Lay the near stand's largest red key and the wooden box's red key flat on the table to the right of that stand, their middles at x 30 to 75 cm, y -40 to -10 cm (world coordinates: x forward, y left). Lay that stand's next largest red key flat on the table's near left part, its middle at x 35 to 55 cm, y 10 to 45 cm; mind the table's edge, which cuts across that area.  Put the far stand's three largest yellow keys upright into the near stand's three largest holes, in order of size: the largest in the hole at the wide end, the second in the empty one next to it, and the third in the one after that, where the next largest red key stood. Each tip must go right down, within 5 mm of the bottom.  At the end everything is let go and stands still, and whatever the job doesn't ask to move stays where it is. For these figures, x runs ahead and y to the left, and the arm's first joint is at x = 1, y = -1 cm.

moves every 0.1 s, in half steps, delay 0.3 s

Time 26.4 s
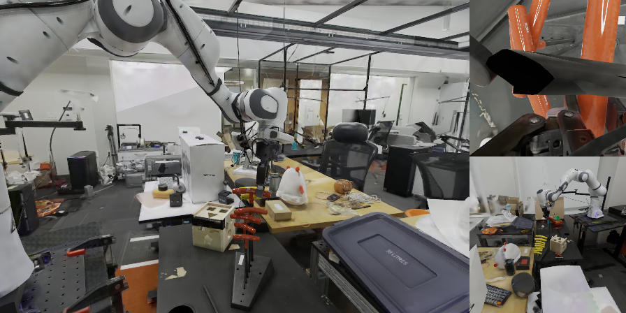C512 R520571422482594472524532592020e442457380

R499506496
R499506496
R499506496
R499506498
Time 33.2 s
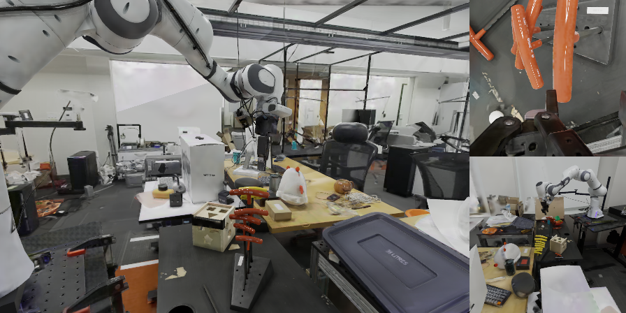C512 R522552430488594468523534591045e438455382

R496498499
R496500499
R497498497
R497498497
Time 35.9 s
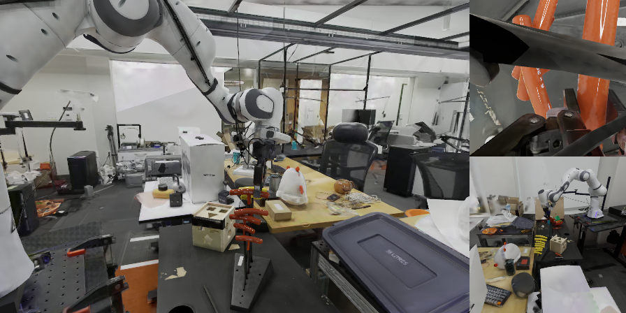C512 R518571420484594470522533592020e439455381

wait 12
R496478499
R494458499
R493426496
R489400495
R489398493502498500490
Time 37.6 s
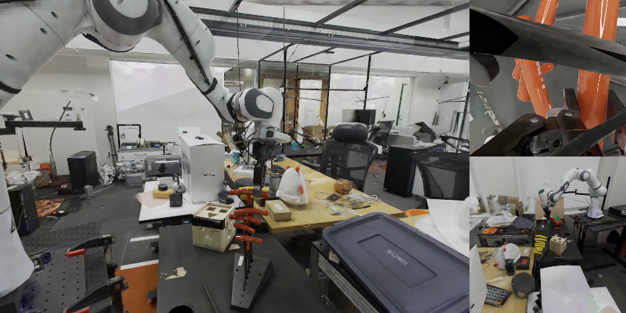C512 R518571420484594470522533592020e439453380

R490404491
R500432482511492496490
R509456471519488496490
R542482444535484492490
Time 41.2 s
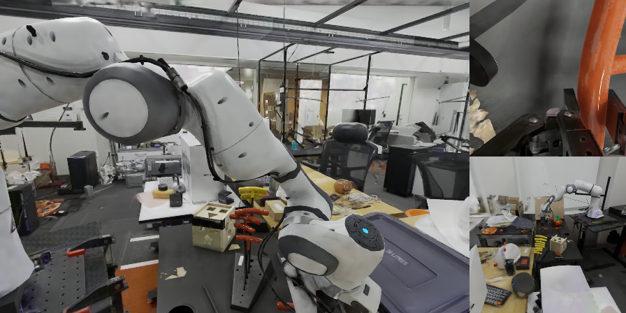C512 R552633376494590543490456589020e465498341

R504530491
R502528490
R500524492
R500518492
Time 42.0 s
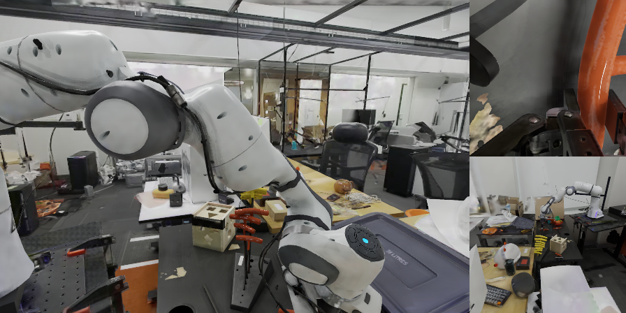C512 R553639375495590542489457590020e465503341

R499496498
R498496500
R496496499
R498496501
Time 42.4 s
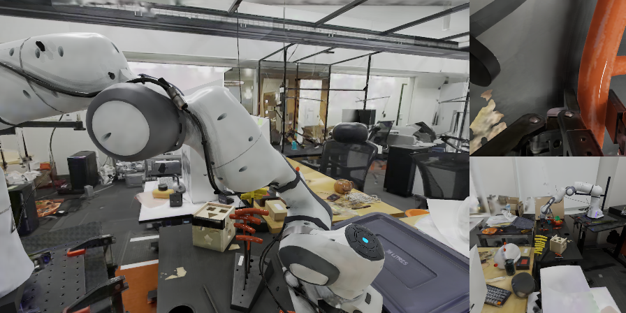C512 R553639375495591541488458590020e465504341

R498496501
R498496501
R498496501
R498496501502500500518
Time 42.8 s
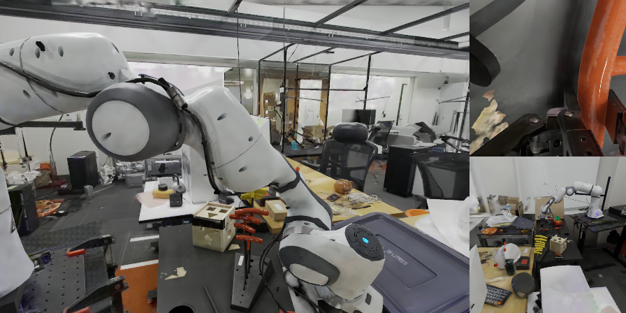C512 R553639375495591541489459590020e465504341

R498496501502500500518
R498496501502500500518
R495496503502500500510
R495496503
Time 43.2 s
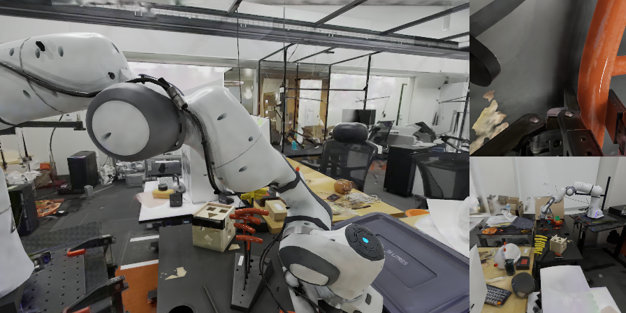C512 R553639375496591541490459590024e465504341

R493498503
R493500503
R493500503
R496498501
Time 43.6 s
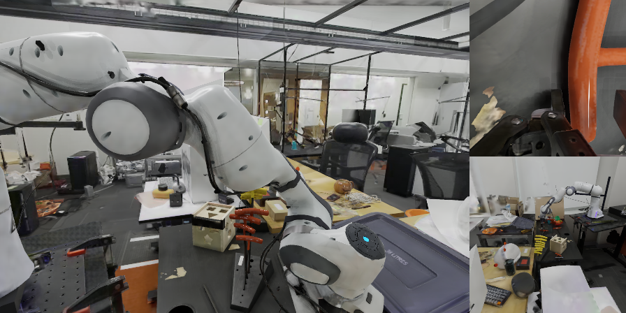C512 R554638375496591541490459590038e465504341

hold
hold
hold
hold
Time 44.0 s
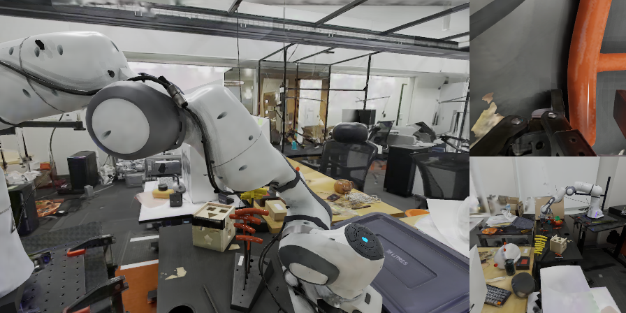C512 R553639375495591541490459590038e465503341

hold
hold
hold
R501486494
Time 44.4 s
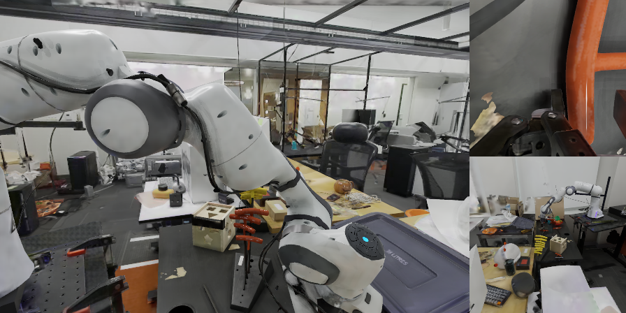C512 R553638375495591542490458590038e465502341

R503470486
R502438482498498500500
R499414479494498501500
R488388499483498502500
R473372518472498504500
R460360540459500507500
R450354556447500508500
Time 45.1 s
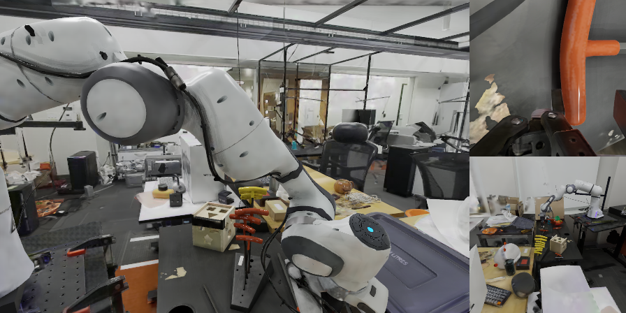C512 R554631373496591541490458590038e465496341

R443354569439502508500
R440354572437502508500
R438358572437504508500
R439364568435506507500
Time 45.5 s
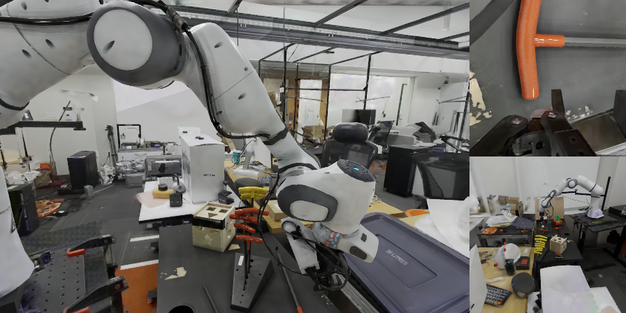C512 R552611381494596527489473596038e461477350

R442370565435506507505
R447374568433506505505
R455384570436504504506
R463390571438504502500
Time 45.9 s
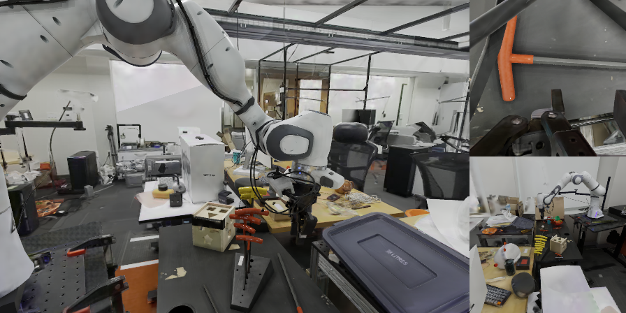C512 R544592394491600502489497599038e452463367

R469408565447504500500
R474424560455504498500
R476456542468502495500
R477478528477502493500
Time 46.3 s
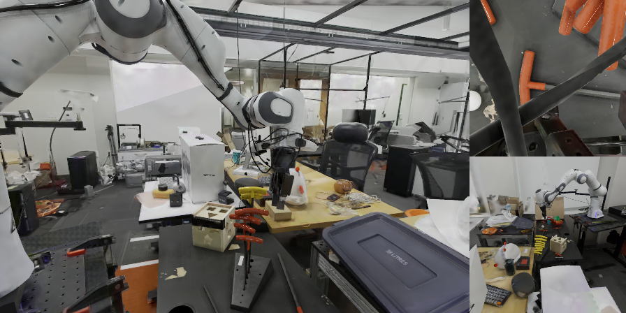C512 R531572408485594471489528596045e442459381

R482498508483502494500
R483506494485502494500
R491504486487502495500
R499498487489502493500
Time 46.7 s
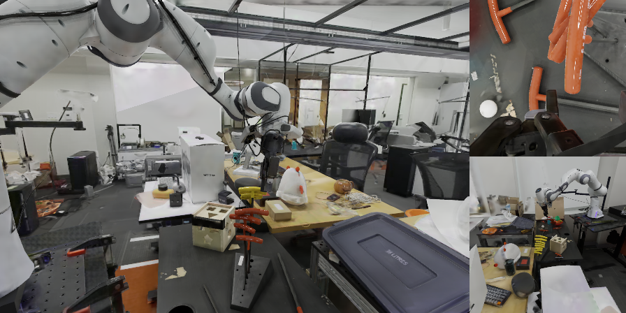C512 R524565415484591461489537592045e438459386

R506490493492500492500
R511486498492500492500
R510486500492500490500
R512486501492500490500
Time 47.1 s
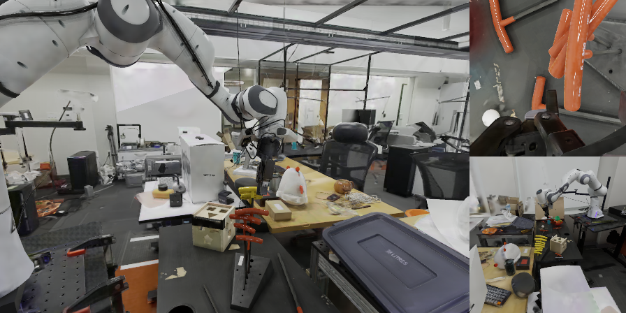C512 R521567415482589459489540591045e437459387

R510490502494500492500
R505494503497500495500
R504498501
R504500499
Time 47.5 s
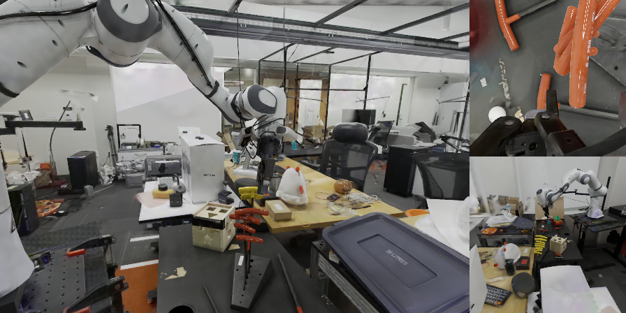C512 R521566414484589457490542590045e436459387

R504502499
hold
hold
hold
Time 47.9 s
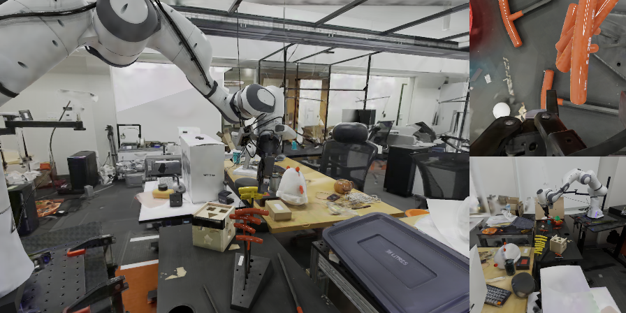C512 R522565414486588456491544590045e436458388

hold
R497516495500498500500
R492530490
R487552478500496498500
R482566471499494498500
R481568467
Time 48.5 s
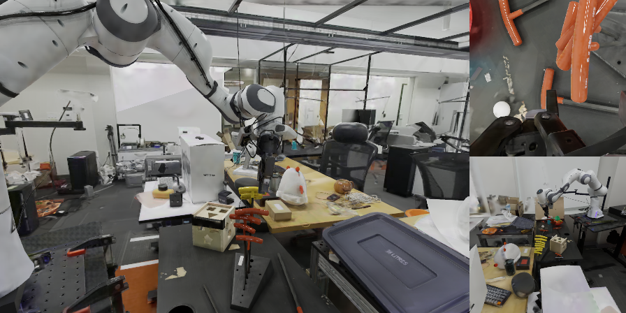C512 R522566414486589456491543590045e436458388

R481564469
R485550476
R490540483
R494526490
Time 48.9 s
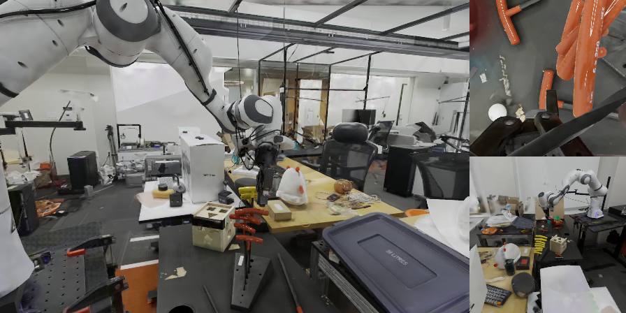C512 R521575410488589455490544589045e436458388

R497516495
R499510498
R500508498
R500506498500500498460
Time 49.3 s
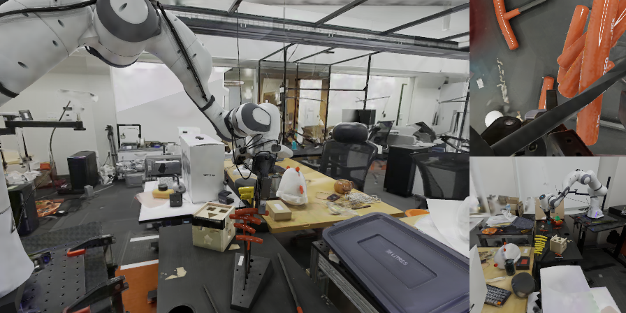C512 R519580408488589455489544589045e436458388

R500506500500500498460
R500504500500500500460
R498502500500500500468
R500502500500500500478
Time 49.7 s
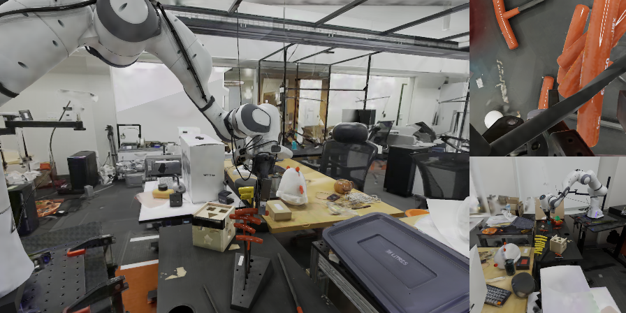C512 R519580407489589455489543589042e436458388

R500500500500500500484
R500500500500500500484
R500500500500500500484
hold
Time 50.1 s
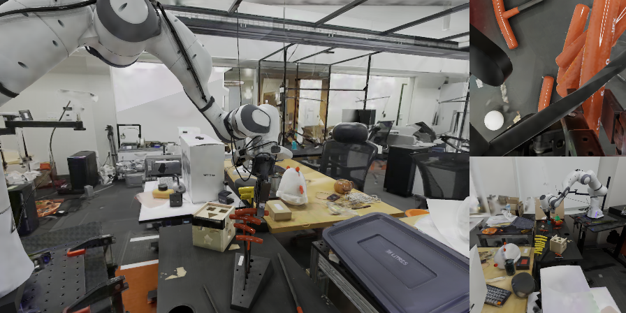C512 R519581407489589455489544589016e436458388

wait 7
R499482498
R497462495
R497432495
R497402493500498500490
R493392503501488502490
R491392512503476503490
R483398527507460506490
R475406537509446506490
R463418545512434509490
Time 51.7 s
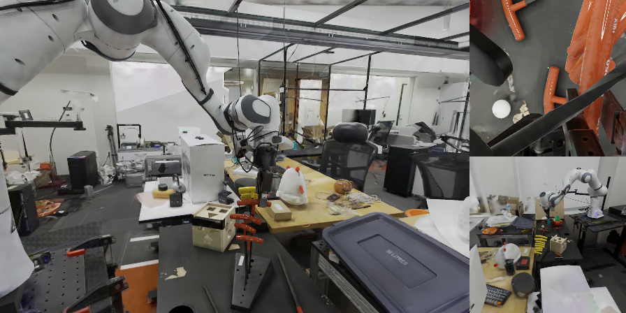C512 R521574408491589456489543589016e434455387

R456428547516424510490
R445444543516420510490
R439452535516416512490
R432462529515416514490
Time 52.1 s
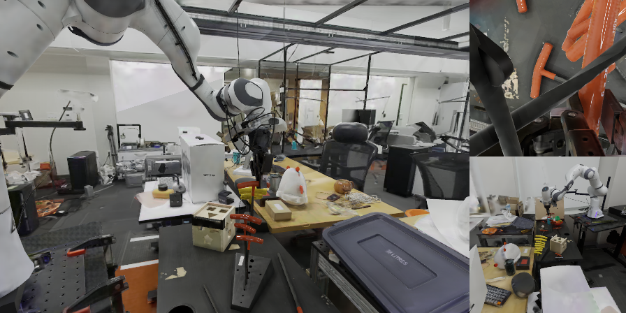C512 R521561414501591457469541586016e429447384

R430468527515416514490
R429476525515416516490
R427482522513416515490
R428486520511416515490
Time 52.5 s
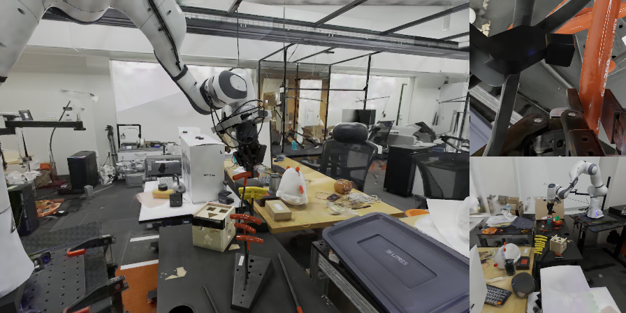C512 R514555424514594469432532566016e422437378

R428490520511416515490
R428494518509416516490
R428498518508416518490
R428502520506418520490
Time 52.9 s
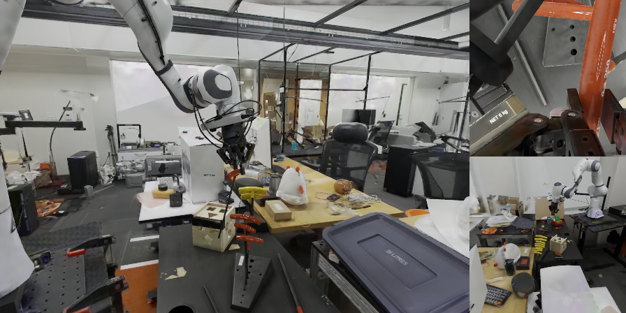C512 R505555429517596479411524538016e417432373

R427504522506418520490
R427508524506420520490
R426510526504420519490
R427514524501420521490
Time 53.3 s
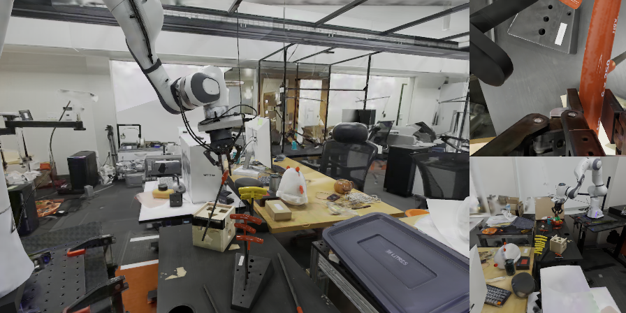C512 R492557434515598489401515493016e414429369

R427516524501420521490
R428520526499420520490
R430524527498420518490
R432530529496420518490
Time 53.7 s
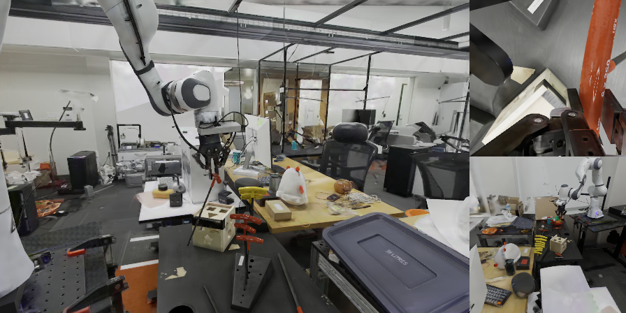C512 R481561439509599493412505453016e413428369

R431538531494420517490
R433544532490420516490
R436550530486418515490
R439552531485418513490
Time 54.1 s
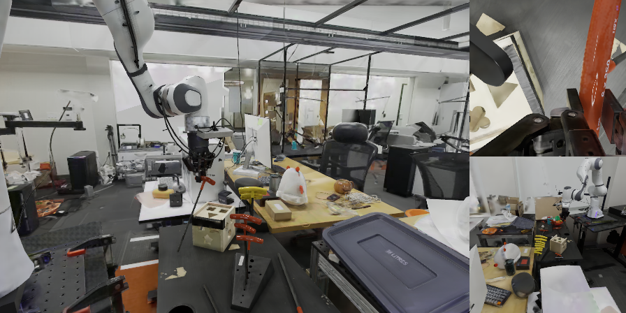C512 R468565443504600493438497422016e413429370

R440554535483418510490
R445556541482418508490
R448560546480418508490
R455562545480424506490
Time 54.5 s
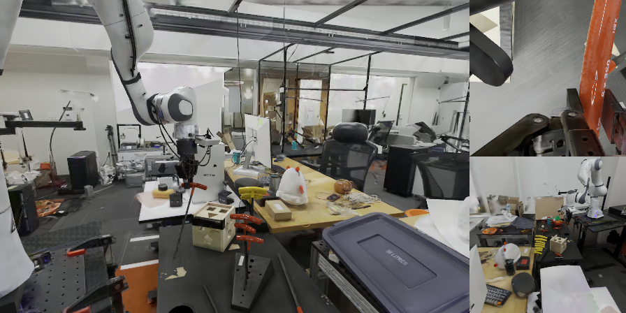C512 R456573447502599489475490404016e414431375

R462564547483430504490
R476560544483440502490
R485556540485446503490
R492560541487460501490
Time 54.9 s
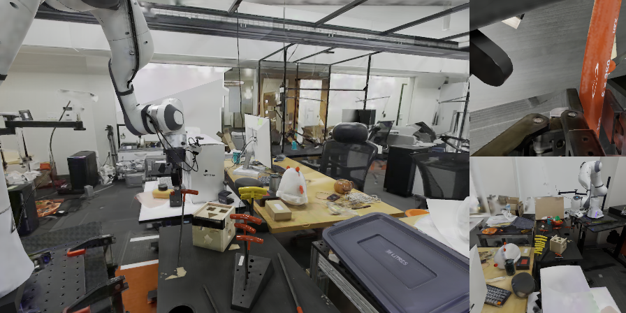C512 R445583452506598483515482403016e416437382

R496566544489468502490
R496576552491480502490
R494584562492488500490
R494588569494494501490
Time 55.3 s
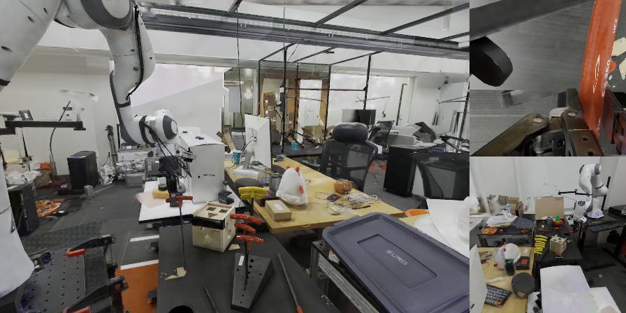C512 R440592457511597480539477411016e417443390

R494590570494498499490
R495598567
R495604565
R499610559
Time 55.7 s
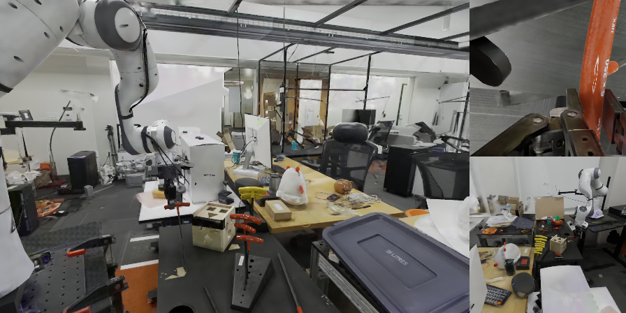C512 R436600464511597479546476414017e418451397

R501612556
R505614550
R508616547
R511610540
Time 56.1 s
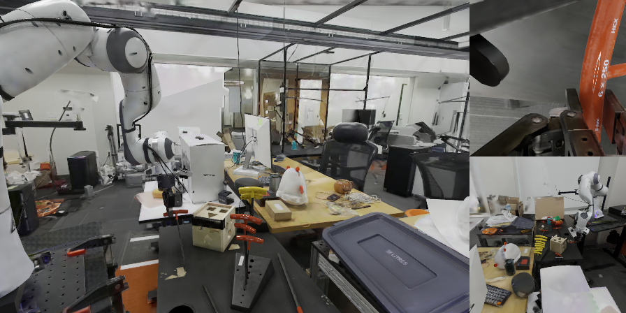C512 R431614473511597479547476415017e418465406

R515604534497502495490
R518584529497502495490
R519568525497502495490
R520544521
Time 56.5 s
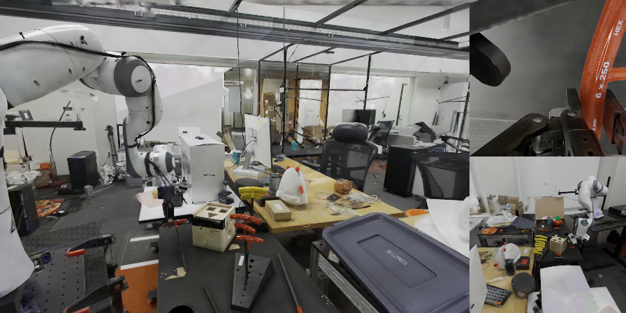C512 R429627477510597478546476415017e417477411

R521526517
R519512515
R520506513
R518504510
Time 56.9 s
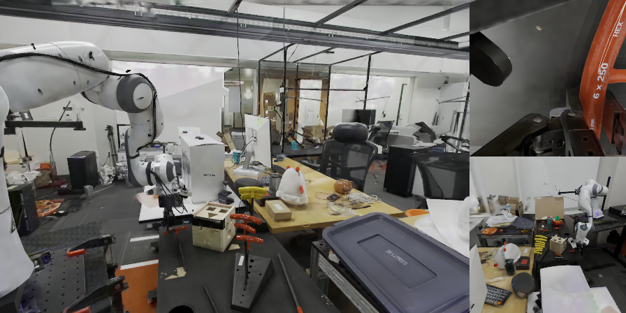C512 R428638479510597478546476415016e416488413

R515504506
R510504500
R505502497
R501500496
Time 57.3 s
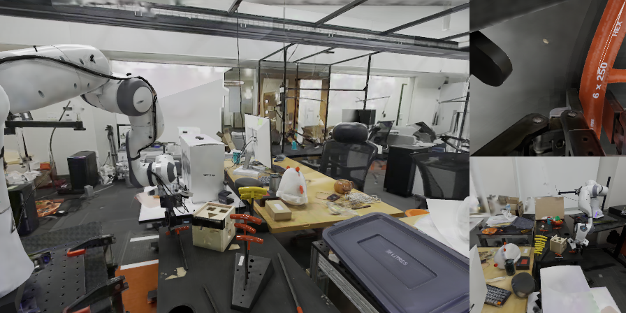C512 R430639481511597478545475414016e416490414

R499498496
R497496497
R497496497
R497496497
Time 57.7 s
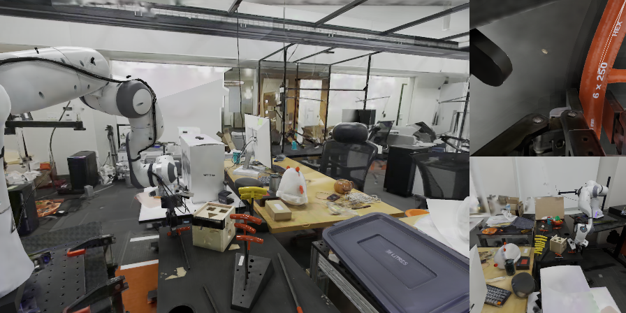C512 R431640481513597477545474415016e415492414

R499496498
R499496498
R499496498
R500496498
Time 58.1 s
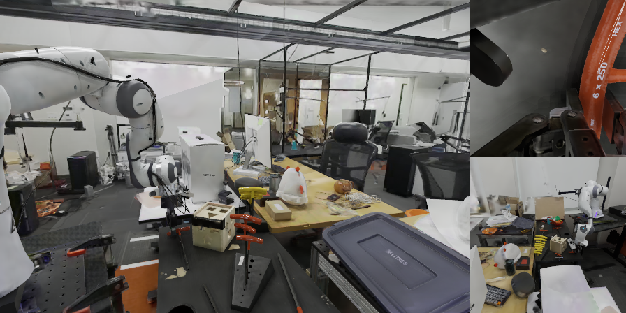C512 R431640481512597477545474414016e415492414

R500496498500498500518
R500496498500500500518
R500496498500500500518
R500496498500500500510
